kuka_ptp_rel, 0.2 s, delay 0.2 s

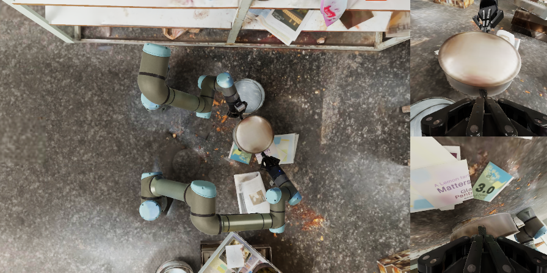R joints 89 -49 66 -71 -47 248, 620 6 152, -43 69 -58, -90 -28 34, 0. L joints 80 -84 135 -175 -121 -148, 490 211 148, 38 -59 -71, -80 -60 8, 0. Camera 243 150 1995, 3 -3 -100, 100 2 3

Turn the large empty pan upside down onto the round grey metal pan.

R: PTP_REL {A1 1.90, A2 0.87, A3 -1.21, A4 -0.34, A5 0.97, A6 1.38}
L: PTP_REL {A1 2.78, A2 -1.09, A3 -0.04, A4 2.70, A5 -0.53, A6 2.03}
